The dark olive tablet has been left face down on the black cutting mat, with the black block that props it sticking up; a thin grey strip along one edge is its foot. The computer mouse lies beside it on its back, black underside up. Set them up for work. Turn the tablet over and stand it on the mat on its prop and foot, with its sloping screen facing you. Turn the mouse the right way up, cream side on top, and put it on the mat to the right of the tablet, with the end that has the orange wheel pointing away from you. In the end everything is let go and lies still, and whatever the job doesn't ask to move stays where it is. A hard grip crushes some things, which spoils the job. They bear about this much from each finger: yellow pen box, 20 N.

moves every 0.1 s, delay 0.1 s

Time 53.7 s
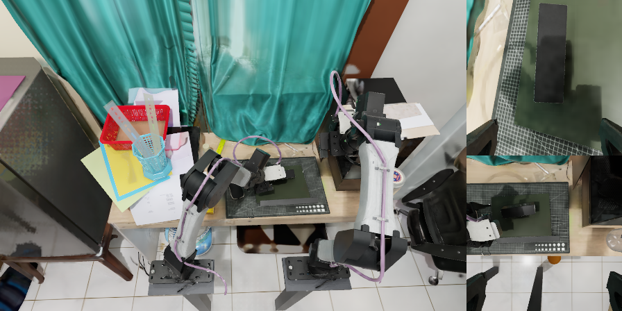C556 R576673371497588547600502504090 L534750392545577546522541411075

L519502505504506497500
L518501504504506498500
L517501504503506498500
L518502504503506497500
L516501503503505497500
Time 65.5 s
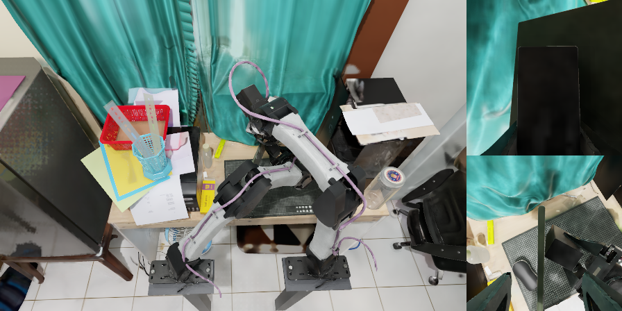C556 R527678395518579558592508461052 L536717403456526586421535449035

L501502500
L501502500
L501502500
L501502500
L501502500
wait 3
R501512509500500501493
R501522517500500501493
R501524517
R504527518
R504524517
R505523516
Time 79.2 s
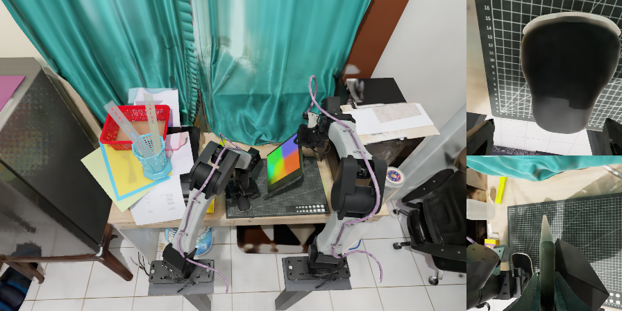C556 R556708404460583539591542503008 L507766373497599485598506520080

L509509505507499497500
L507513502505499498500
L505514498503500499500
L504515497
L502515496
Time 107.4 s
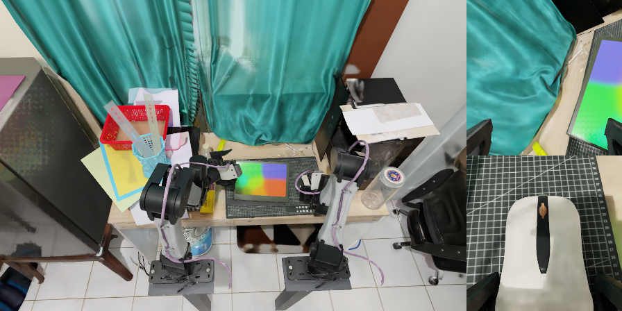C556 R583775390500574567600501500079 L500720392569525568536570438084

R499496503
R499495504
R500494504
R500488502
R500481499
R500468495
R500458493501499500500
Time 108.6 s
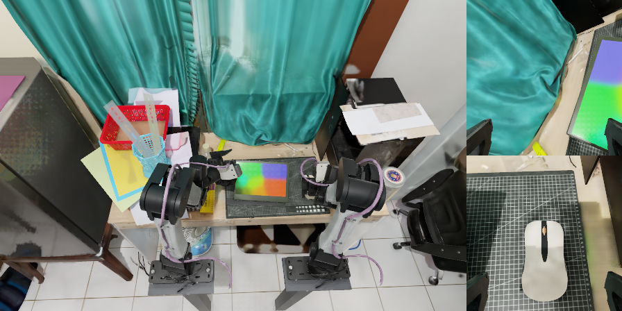C556 R582751387500574567600499501087 L500720392569525568536570438084

R497481467482500501500
R498493475485500501500
R498501482489500501500
R500503490493500501500
R501499496
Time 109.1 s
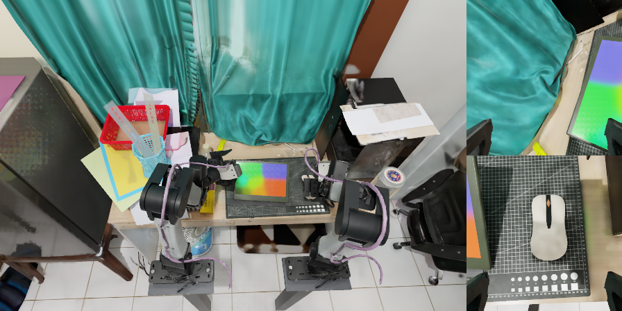C556 R581745378499584555600501500087 L500720392569525568536570438084

R502495501
R503494504
R503493505
R503494504
R502496502
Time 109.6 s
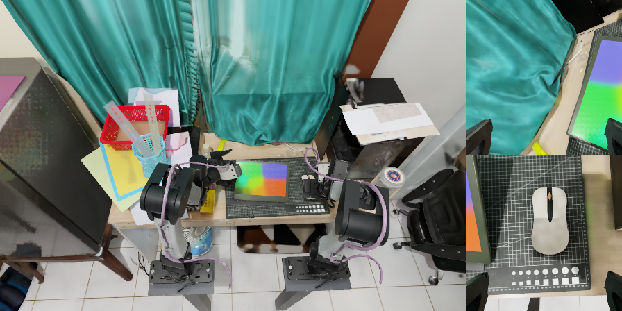C556 R581745377499585552600501501087 L500720392569525568536570438084

R502498501
hold
hold
hold
hold
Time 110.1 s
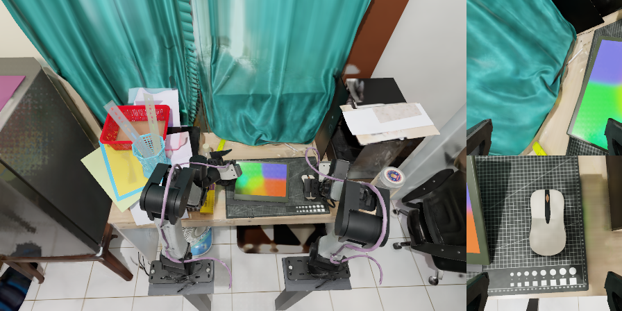C556 R582745377499585553600500500087 L500720392569525568536570438084

hold
hold
hold
hold
hold
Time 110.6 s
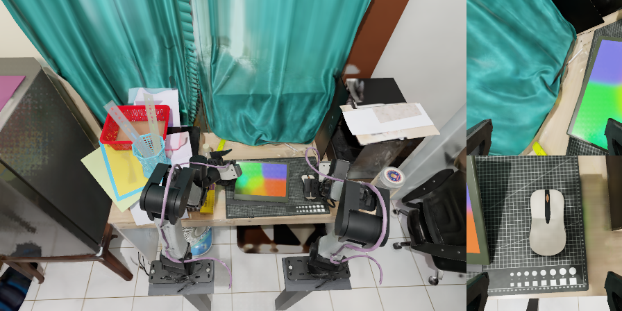C556 R582745377499585553600500500087 L500720392569525568536570438084

hold
hold
hold
hold
hold
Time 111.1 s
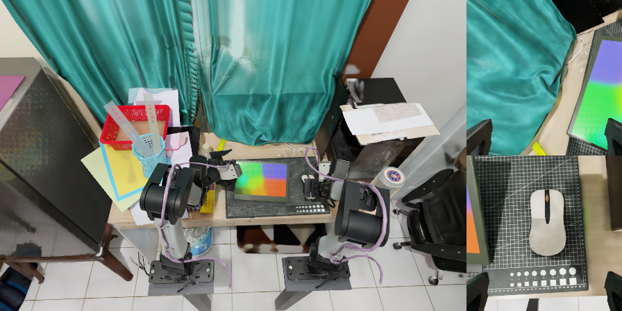C556 R582744377499585553600500500087 L500720392569525568536570438084

done
